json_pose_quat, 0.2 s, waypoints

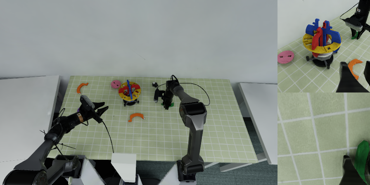R 400 -220 15, -1 0 -100, 99 -16 -1, 25. L 265 146 212, 65 -68 -35, -73 -69 -1, 26. Camera -128 -32 944, 55 0 -83, 3 -100 2
{"right": {"position": [0.400, -0.220, 0.015], "rotation": [0.004, -0.761, -0.649, 0.004], "gripper": 0.025}, "left": {"position": [0.265, 0.146, 0.212], "rotation": [0.223, 0.752, -0.326, 0.527], "gripper": 0.026}}

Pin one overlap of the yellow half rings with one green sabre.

{"right": {"position": [0.401, -0.219, 0.014], "rotation": [0.000, -0.761, -0.648, -0.003]}, "left": {"gripper": 0.025}}
